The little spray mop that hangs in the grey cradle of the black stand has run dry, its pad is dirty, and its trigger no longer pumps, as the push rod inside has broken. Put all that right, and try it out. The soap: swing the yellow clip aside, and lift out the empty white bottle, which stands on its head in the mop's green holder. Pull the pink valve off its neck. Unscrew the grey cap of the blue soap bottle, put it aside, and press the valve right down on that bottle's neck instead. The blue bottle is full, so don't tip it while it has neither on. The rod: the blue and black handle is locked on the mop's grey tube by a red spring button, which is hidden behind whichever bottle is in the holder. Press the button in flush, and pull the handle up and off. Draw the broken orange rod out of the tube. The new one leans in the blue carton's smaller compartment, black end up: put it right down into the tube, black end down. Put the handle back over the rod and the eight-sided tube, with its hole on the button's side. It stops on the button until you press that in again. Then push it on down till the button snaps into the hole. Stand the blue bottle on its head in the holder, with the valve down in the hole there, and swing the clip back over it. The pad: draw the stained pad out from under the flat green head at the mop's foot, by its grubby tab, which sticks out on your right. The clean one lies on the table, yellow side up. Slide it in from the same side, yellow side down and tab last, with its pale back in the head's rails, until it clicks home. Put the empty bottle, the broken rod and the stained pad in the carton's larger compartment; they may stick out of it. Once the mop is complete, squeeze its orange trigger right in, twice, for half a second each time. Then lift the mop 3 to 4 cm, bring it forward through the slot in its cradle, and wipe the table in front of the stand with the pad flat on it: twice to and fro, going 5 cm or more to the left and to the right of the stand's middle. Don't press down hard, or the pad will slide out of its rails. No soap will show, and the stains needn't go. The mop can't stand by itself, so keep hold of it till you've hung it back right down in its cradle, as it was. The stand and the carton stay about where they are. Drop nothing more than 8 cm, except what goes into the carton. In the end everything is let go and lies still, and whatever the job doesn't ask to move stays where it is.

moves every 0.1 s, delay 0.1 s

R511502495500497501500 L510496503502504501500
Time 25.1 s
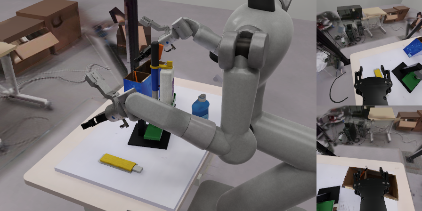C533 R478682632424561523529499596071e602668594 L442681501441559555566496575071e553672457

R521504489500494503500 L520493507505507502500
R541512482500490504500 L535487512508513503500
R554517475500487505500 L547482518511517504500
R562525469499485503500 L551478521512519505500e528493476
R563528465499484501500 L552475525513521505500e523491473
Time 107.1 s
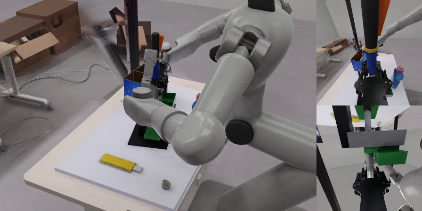C533 R497675545481514403598500481046e582636627 L499666551518518597598500482029e518633418

L501506500
L501504500
hold
hold
hold
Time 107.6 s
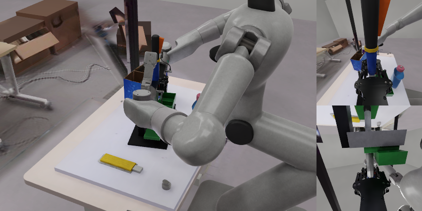C533 R497675545481514403598500481046e582636627 L499668551518518597598500482029e519634419

R500500500500500500495
R500500500500500500495
R500500500500500500494
R500500500500500500494
R500500500500500500494
R500500500500500500494
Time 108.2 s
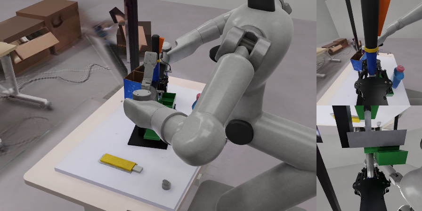C533 R497675545481514403598500481038e582636627 L499668551518518597598500482029e519634419

R500500500500500500494
R500500500500500500494
R500500500500500500494
R500500500500500500494
R500500500500500500494
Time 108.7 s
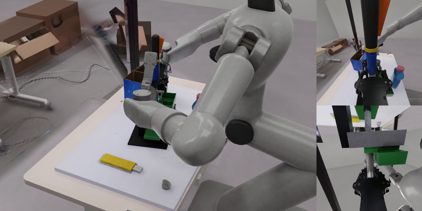C533 R497675545481514403598500481029e582636627 L499668551518518597598500482029e519634419

R500500500500500500494
R500500500500500500494
R500499500500500500494
R500500500500500500494
R500500500500500500495
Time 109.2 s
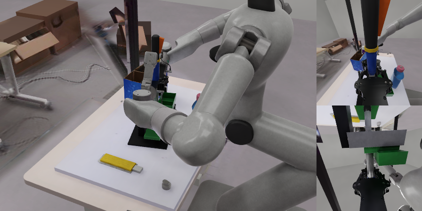C533 R497675545481514403598500481024e582636627 L499668551518518597598500482029e519634419

R500500500500500500507
hold
hold
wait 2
R500500500500500500490 L500503500
L500506500
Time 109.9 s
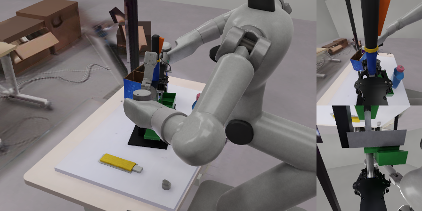C533 R497675545481514403598500481024e582636627 L499668551518518597598500482029e519634419

R500503500 L500508500
R500506500 L500509500
R500508500 L500510500
R500511500 L500512500
R500511500501501499530 L500512499
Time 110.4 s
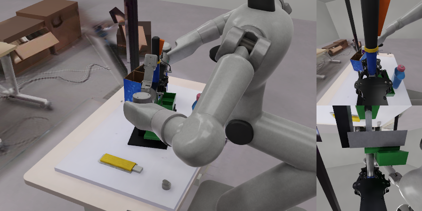C533 R497675545481513403598501481024e581636627 L499670552518516597598501481029e519636419

R500510499501501498530 L501511499
R501503499500500499523 L500505499
R501501498500499500505
R502501498
R502500498 L499502500
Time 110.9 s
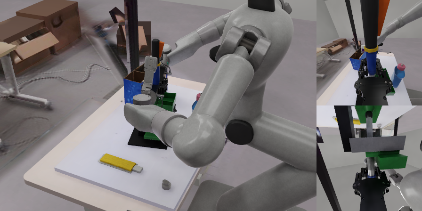C533 R497678546480514403598500480053e581637627 L499672551518518597598500481029e519636420

R501500498 L499502500
R501500498
R501500499
R503499506 L499504500
R504498513 L500506500
R503498517 L500506500
R502497515e502491506 L499505500
R501498512e500491506 L499505500
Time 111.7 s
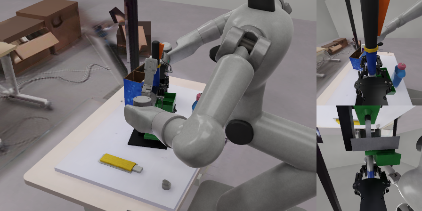C533 R498677550481514403598500481053e582636628 L499674551518518597598500481029e519637420

R501500507 L499504499
R501499505 L500504499
R502499505 L500504499
R502499506 L500504499
R502499506 L499504499
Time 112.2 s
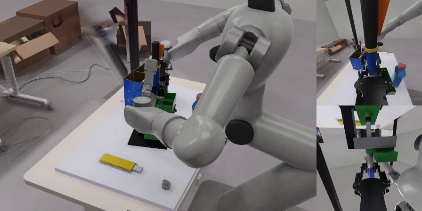C533 R498677554481514403598500481053e583634629 L499674552518517597598500481029e519638420

R501499507 L499504499
R501498506 L500504499
R500498503e498493503 L500504499
Re498494502 L500504499
L500504499
